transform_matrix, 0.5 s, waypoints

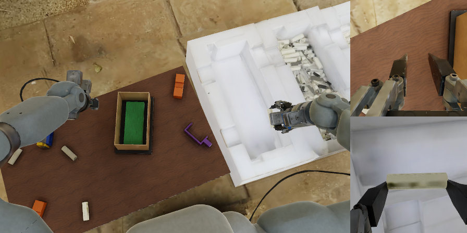R 349 -458 262, 30 16 -94, 95 -6 29, 69. L 578 165 285, 25 -8 -97, -31 -95 0, 27. Camera 98 -5 1447, 29 -9 -95, -29 -96 0
right matrix: 0.011 0.955 0.298 0.349 0.984 -0.062 0.164 -0.458 0.175 0.291 -0.941 0.262; gripper: 0.069
left matrix: 0.919 -0.307 0.249 0.578 -0.297 -0.952 -0.078 0.165 0.261 -0.002 -0.965 0.285; gripper: 0.027

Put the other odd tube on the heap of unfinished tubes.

right matrix: -0.346 0.922 0.173 0.428 0.920 0.369 -0.130 -0.649 -0.184 0.115 -0.976 0.254; gripper: 0.028
left matrix: 0.919 -0.307 0.249 0.578 -0.296 -0.952 -0.078 0.165 0.261 -0.002 -0.965 0.285
